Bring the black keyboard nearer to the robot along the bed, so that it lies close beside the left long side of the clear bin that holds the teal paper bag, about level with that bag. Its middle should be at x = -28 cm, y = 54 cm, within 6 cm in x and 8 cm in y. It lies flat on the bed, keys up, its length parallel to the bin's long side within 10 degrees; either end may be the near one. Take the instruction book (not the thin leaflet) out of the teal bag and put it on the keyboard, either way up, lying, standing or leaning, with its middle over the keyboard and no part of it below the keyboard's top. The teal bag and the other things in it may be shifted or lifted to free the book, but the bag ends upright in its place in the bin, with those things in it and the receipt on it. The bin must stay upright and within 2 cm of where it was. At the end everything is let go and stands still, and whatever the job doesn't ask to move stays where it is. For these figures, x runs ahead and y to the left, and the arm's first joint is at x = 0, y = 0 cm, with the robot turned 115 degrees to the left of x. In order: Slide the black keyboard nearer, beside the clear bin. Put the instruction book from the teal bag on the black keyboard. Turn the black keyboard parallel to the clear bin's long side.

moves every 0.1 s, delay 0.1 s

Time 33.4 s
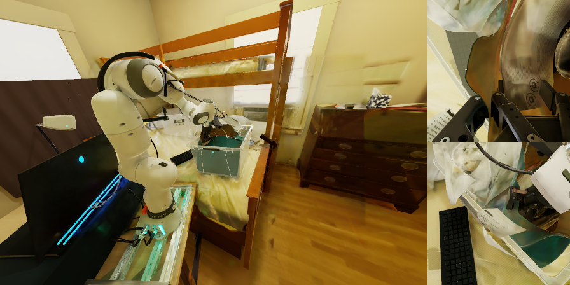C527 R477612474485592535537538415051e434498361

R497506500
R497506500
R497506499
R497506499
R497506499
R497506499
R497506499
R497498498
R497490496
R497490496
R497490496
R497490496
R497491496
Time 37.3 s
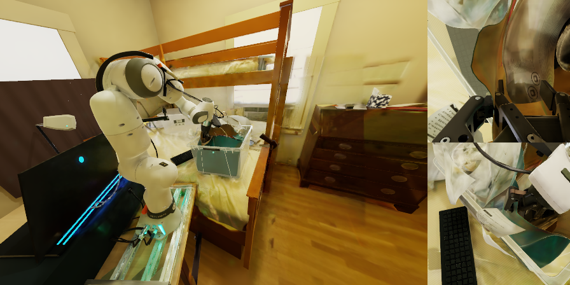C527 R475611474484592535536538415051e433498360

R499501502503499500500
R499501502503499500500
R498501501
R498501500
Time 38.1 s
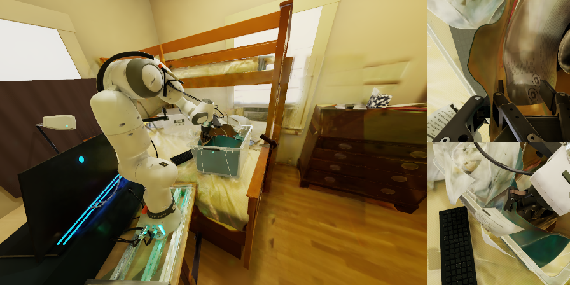C527 R475611475484591537537540416051e433498360

R499499499
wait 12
R499502501
R498505502
R498507502
R498510502
R498512503
R499514503
R499513503
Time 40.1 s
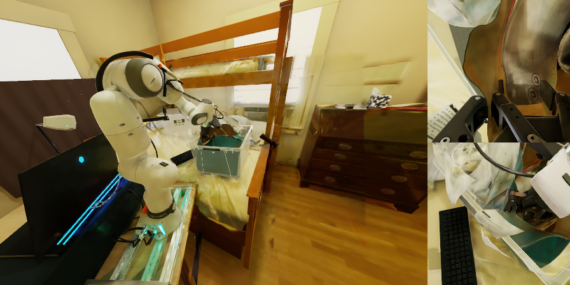C527 R474612474484591537536541416051e433498360

R500512503
R500510504
R500510504
R500510504
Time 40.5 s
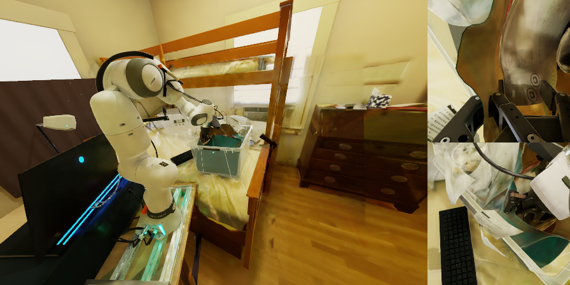C527 R474612474484591538536541416051e433498360

R501510503
R501509502
R501509501
R500509501
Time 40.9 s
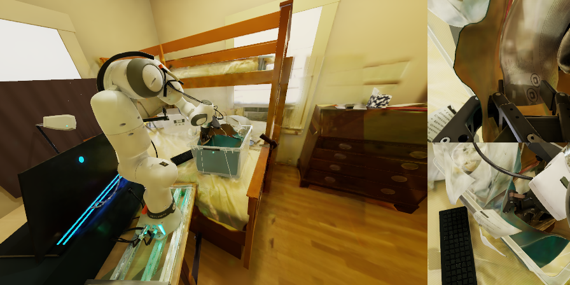C527 R474613475484591538536541416051e433498360

R500509501
R502507498495498498500
R504505495491498496500
R505505495490498496500
R505505493488500496500
R507504491486501497500
R507504491487502497500
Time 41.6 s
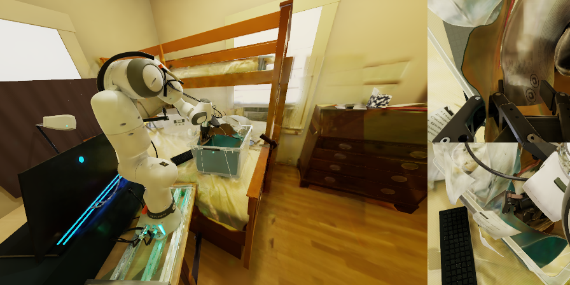C527 R474612474488594533540535415051e433498361

R509505489485502497500
R510505488483503496500
R510506489485503496500
R509507491489503498500
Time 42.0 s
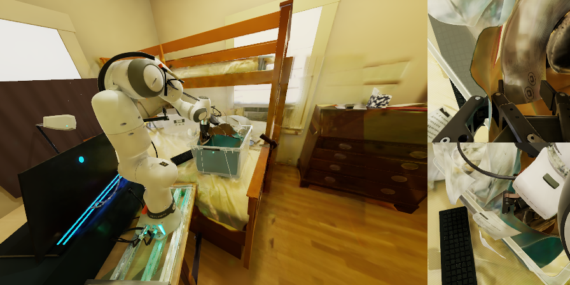C527 R475611473491597524542525413051e433498361

R508508493492503499500
R508509492493503499500
R508508492493503499500
R507508492493502499500
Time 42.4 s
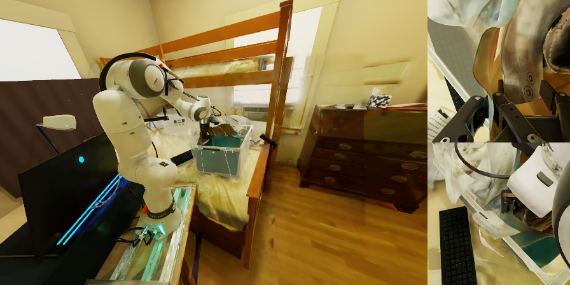C527 R475611473492597521542522412051e434498362

R507508492494502499500
R507507493494502499500
R507507493494503500500
R505500493497503501500
R503492494501502503500
R497491495504502506500
R493491495507502509500
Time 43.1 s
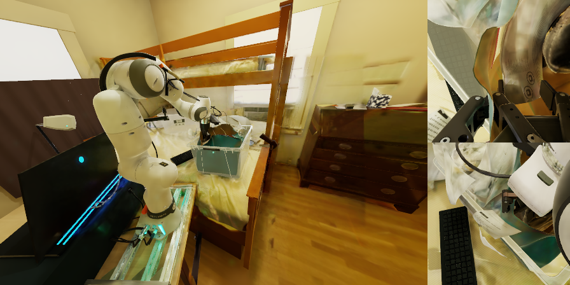C527 R475611473491597522541523412051e434498362

R493490495507502508500
R495491494506502507500
R495492494506501506500
R493494495506501507500
